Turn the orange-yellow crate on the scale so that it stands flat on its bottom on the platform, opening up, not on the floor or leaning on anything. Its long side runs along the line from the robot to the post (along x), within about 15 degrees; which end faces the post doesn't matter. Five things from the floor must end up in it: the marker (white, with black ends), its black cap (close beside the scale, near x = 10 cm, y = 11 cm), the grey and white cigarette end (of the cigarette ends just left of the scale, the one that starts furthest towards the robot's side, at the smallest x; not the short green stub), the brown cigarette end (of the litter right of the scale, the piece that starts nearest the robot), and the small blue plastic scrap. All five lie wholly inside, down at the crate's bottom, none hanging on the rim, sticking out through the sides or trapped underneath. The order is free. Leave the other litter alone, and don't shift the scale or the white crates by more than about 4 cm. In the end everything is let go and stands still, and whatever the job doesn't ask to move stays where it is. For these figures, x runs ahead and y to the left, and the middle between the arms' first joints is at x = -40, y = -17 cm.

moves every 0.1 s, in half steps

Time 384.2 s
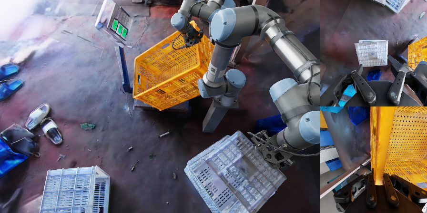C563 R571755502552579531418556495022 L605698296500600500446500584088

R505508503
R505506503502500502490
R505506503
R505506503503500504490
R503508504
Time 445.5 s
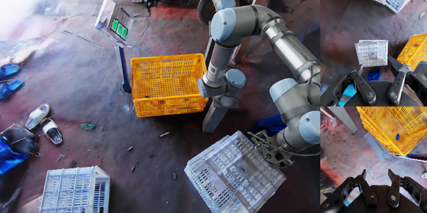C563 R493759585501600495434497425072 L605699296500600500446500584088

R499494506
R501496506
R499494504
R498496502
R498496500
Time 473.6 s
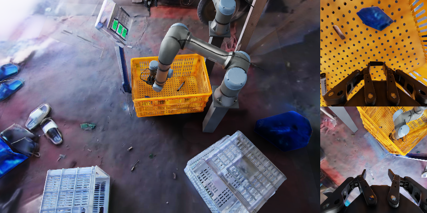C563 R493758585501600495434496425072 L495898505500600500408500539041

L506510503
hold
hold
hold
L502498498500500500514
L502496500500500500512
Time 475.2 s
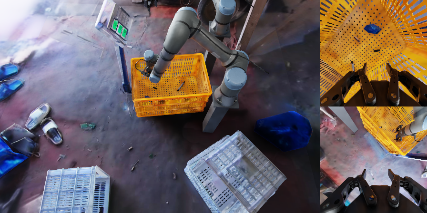C563 R493758585501600495434496425072 L496857501513599507418506557064

L495390446510524486500
L494394440512528484500
L494404424514532482500
L495408418515534480500
L494418410515534480500
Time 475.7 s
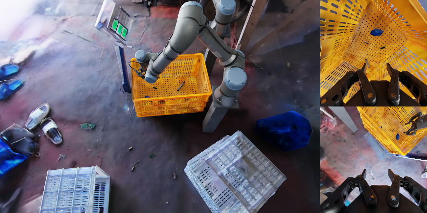C563 R493758585501600495434496425072 L495835485529595512435510576066

L489420407516534482500
L489426403514534482500
L488426401514534482500
L490426400514534482500
L490426400514532482500
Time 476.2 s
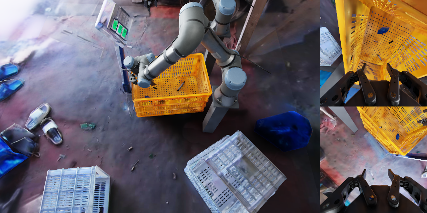C563 R493758585501600495434496425072 L493819464546588512459509591066

L490426400514534482500
L488428399514534482500
L490428400516534482500
L490428400514532482500
L491442422510526484500
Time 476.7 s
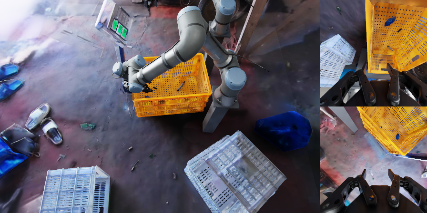C563 R493758585501600495434496425072 L492803441561579507485502599066

L492458443507518489500
L496480474503508495500
L500492488
hold
hold
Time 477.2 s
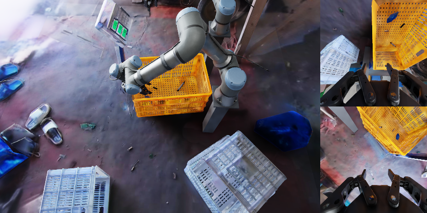C563 R493758585501600495434496425072 L491799436564577505491501600066

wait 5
L492510487
L475540451
L452584398503500504500
L438632341503502506500
L437670293501502506500
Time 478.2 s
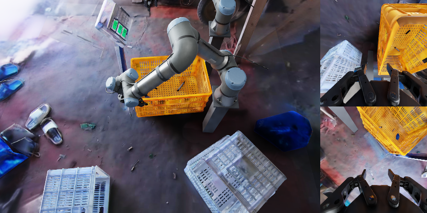C563 R493758585501600495434496425072 L483815416562578506492499600066

L454704252
L479640331
L503656318500500502500
L533688287
L532668310
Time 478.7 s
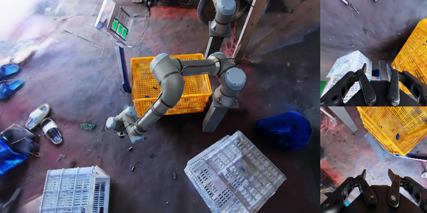C563 R493758585501600495434496425072 L481855368561579505492500600066

L562668320
L594686314
L586666335
L606656360499500496500
L626660372
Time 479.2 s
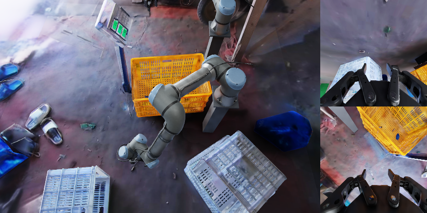C563 R493758585501600495434496425072 L500890332561579505492500600066

L614642387
L610620420501500496500
L608610435501498494500
L629624428
L584576462
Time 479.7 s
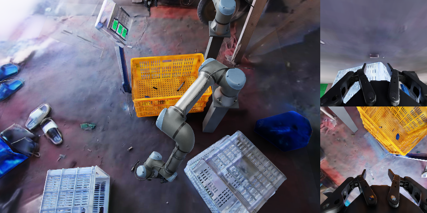C563 R493758585501600495434496425072 L526918313564577506491500600066

L537536487
L508512499
L502504502
L502504502
L502504502
L502504502
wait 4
L512524502500504500500
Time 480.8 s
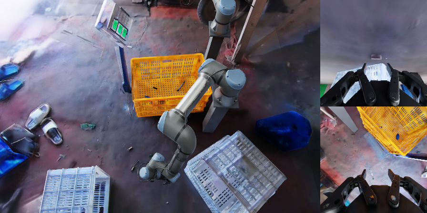C563 R493758585501600495434496425072 L529921312564577506491500600066

L535566505500510500500
L547582508500512500500
L531554506500508500500
L510516503
hold
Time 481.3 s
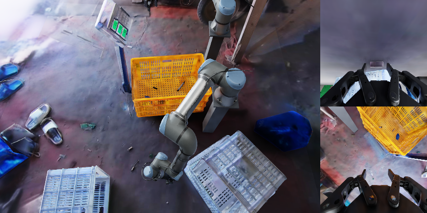C563 R493758585501600495434496425072 L536932313564577502497500600066

hold
hold
L500498500500500500467
L500498500500500500467
L500500500500500500469
L498498498500500500485
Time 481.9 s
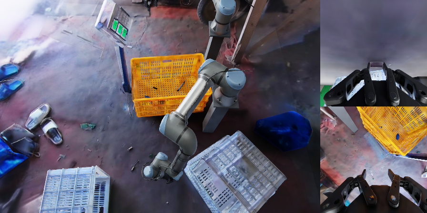C563 R493758585501600495434496425072 L536932313564577502497500600041

L498498498500500500491
L500498500500500500491
L498500498500500500491
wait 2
L503502504
L503502504
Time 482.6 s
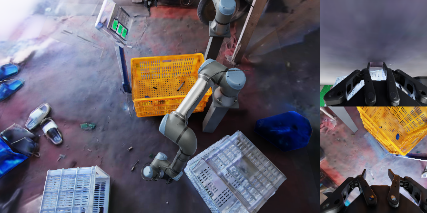C563 R493758585501600495434496425072 L535932312564577502497500600041

hold
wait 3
L490484501498498500490
L480468499
L455432498497494505490
L439406494497490506490
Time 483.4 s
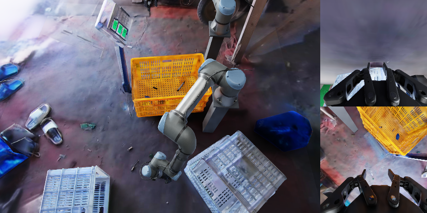C563 R493758585501600495434496425072 L533928313564577502496500600041

L430388506495488507490
L433386511495488507490
L440388530495488507490
L443390540495484509490
L452396561493482511490
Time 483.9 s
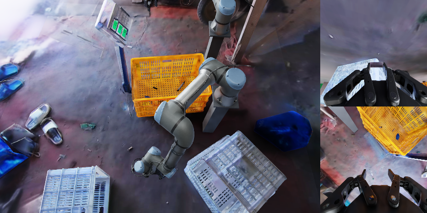C563 R493758585501600495434496425072 L518901319558581507484504599041

L459400570492478513490
L467406583490478514490
L472410587489476512490
L474414592489478512490
L477414594492478513490
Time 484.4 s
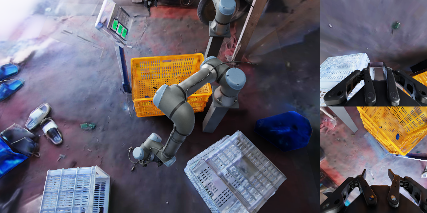C563 R493758585501600495434496425072 L511881339549586510466509594041

L477414596492478513490
L477414596492476513490
L477414594490476514490
L477416594490478514490
L477416594490478514490
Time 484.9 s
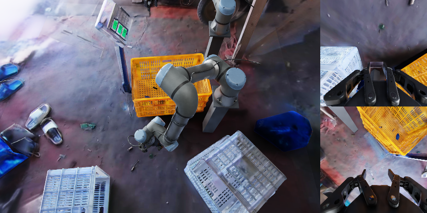C563 R493758585501600495434496425072 L507862361538592511449511585041

L475416596492478513490
L477414596492476513490
L477414596492478513490
L477416596490476514490
L477416596490478514490
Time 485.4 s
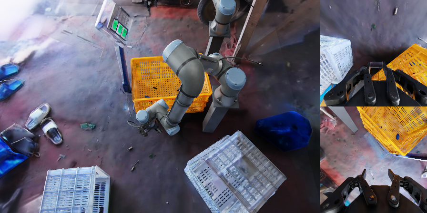C563 R493758585501600495434496425072 L502844383527596511433510574041

L477416596492476513490
L477414596492478513490
L477416596492478513490
L477416598490478514490
L479416596492476513490
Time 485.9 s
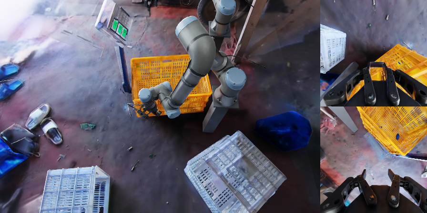C563 R493758585501600495434496425072 L497825406516598508421508560041

L477414598492476513490
L479414596492478513490
L479416598492478513490
L481418595492478513490
L481418595491478511490
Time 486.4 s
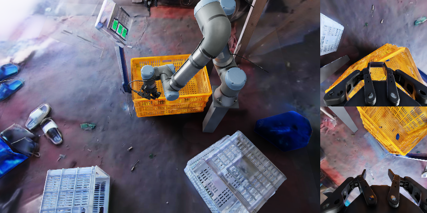C563 R493758585501600495434496425072 L492807428505600503411503545041

L484434575493482509490
L485450553495486507490
L491476523497494505490
L495488509
L498496498
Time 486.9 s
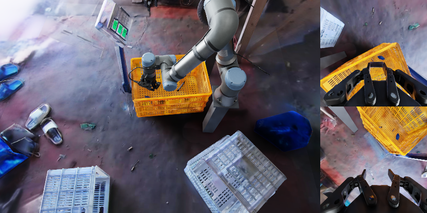C563 R493758585501600495434496425072 L490799437501600500407501538041

hold
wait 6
L497506506
L489528526
L477558554
L469594585
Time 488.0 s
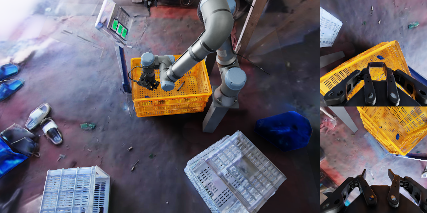C563 R493758585501600495434496425072 L488805442500600500407500538041

L471624613
L482654636
L501676653
L524696662
L553708664
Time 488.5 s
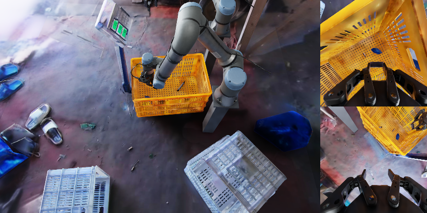C563 R493758585501600495434496425072 L487842474500600500407500538041

L580714657
L602710641
L618698621
L622676596
L615648571
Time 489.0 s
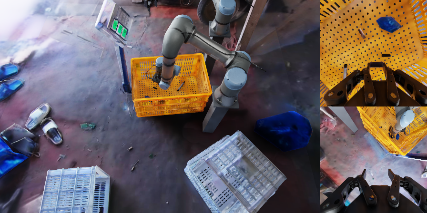C563 R493758585501600495434496425072 L510886502500600500407500538041

L593612546
L562570526
L530532512
L509510505
L502504502
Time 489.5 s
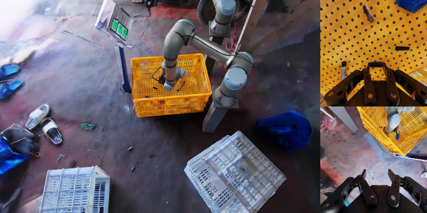C563 R493758585501600495434496425072 L520898507500600500407500538041

L502504502
L502504502
L502502500
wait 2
L502498500500500500514
L502494500500500500513
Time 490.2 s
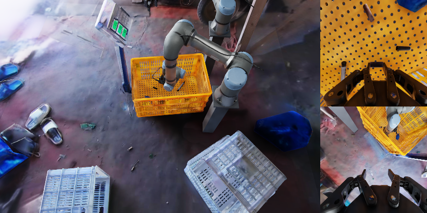C563 R493758585501600495434496425072 L521898507501600500407501538046

L500476500500500500513
L496458503
L496424503
L498400502
L498380502
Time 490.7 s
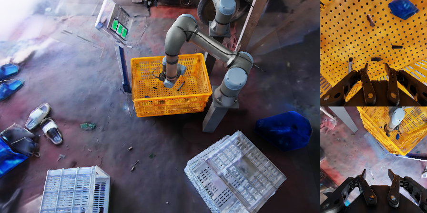C563 R493758585501600495434496425072 L521884506501600500407501538054

L496378503
L496378503
L498378500
L498378500
L498378500
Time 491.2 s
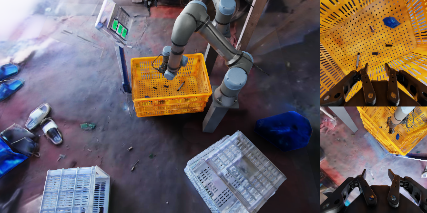C563 R493758585501600495434496425072 L521857506501600500407501538054

L496378503
L498378502
L498378502
L498378500
L498378500
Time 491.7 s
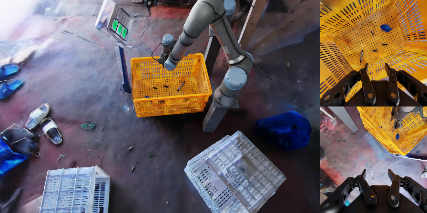C563 R493758585501600495434496425072 L521830507501600500407501538054

L498378500
L498380500
L498382500
L500406500
L498428500
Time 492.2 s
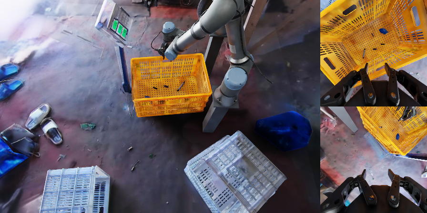C563 R493758585501600495434496425072 L521806507501600500407501538054

L498466500
L496482503
L496496503
L496498501
hold
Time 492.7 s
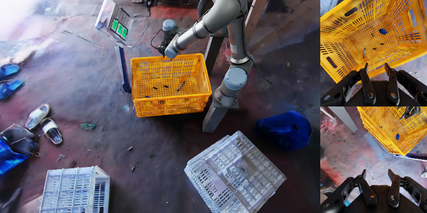C563 R493758585501600495434496425072 L521803507501600500407501538054

hold
hold
hold
hold
hold
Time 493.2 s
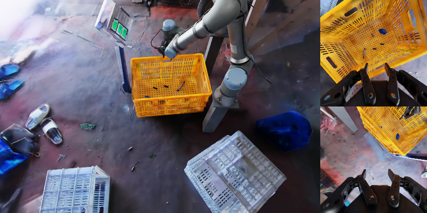C563 R493758585501600495434496425072 L521803507501600500407501538054

hold
hold
hold
hold
hold
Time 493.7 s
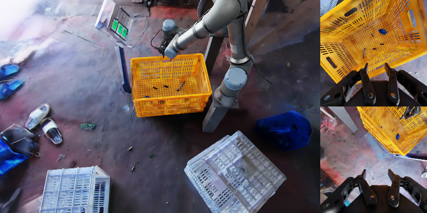C563 R493758585501600495434496425072 L521803507501600500407501538054

done
